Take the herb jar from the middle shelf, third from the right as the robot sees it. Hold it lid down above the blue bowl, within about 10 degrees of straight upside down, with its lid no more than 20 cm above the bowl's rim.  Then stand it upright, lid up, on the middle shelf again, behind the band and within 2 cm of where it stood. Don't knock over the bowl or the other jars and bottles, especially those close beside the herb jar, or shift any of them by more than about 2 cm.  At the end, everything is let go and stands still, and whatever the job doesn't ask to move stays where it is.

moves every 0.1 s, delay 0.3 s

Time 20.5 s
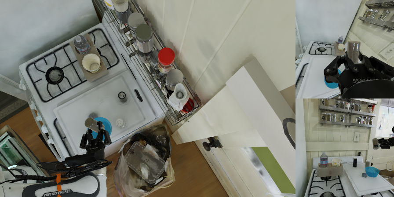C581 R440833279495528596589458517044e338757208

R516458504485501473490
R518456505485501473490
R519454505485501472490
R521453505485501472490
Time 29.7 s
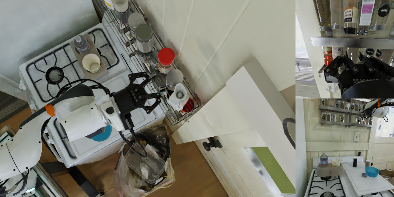C581 R510746304589500545455501589049e360763227

R494508501
R494508501
R494509501
R494509501
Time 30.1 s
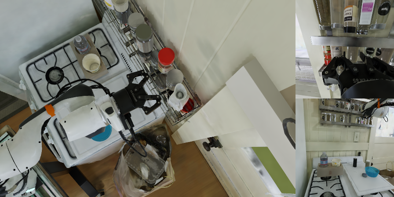C581 R509745304589498545455501589059e360763227

R494509501
R494509501
R494509501
R486507496
R477503491
R465499484
R456497478
R452497476
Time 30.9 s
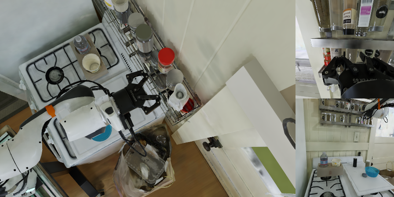C581 R508747304589499546454501589059e358762226

R460500479
R464501481500500503529
R469503483500500502529
R473503485500500502527
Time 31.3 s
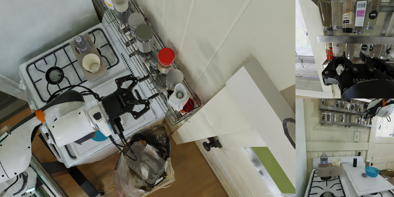C581 R499745300589498546454501589059e351759222

R477502487500500502518
R480501489500500502510
R483500490
R486500491
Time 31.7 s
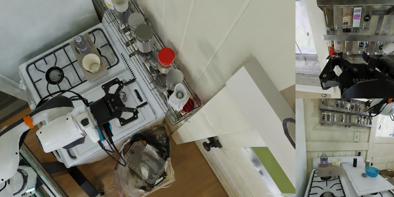C581 R490744295589499546454500589086e342758218

R487500492
R488500493
R488500493
R491500494
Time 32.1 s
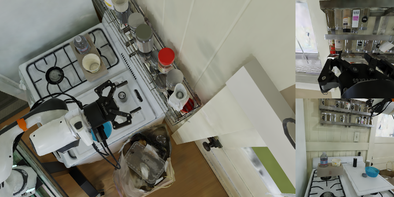C581 R487744294589499546454500589087e338757216

R494501495
R496501497
R498501497
R498501498
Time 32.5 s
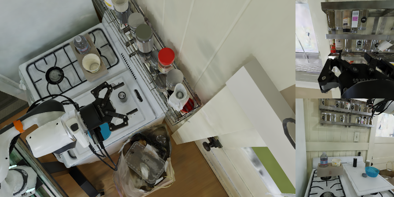C581 R484744292589499546454500589087e336757215

R498500498
R498500498
R498499498
R498499498
R498499498
R498500498
R498500498
R498500498
R499500498
R499500498
hold
R500501499
R500502499
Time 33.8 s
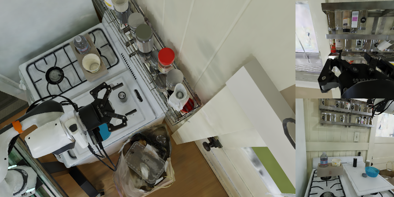C581 R484744292589499546454500589087e335757214

R500502499
R500502499
hold
hold
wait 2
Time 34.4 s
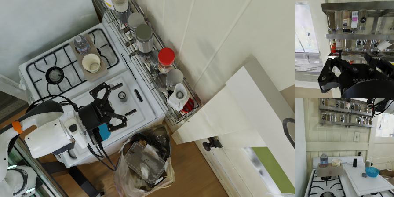C581 R483744292589499546454500589087e335757214

hold
hold
hold
hold
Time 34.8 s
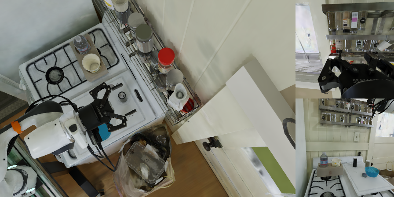C581 R483744292589500546454500589087e334757214

hold
hold
hold
hold
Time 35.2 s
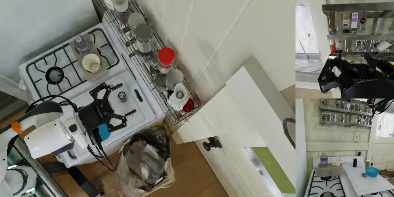C581 R483744292589500546454500589087e334757214

done
